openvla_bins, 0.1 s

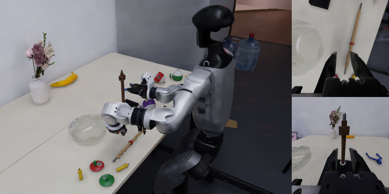R -71 -43 1172, -90 -21 38, 44 -47 76, 29. L -101 137 995, 7 51 86, 96 19 -19, 32. Camera 718, 0 -85 -52

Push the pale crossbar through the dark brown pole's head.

128 128 128 128 128 128 85 128 133 124 120 132 132 92
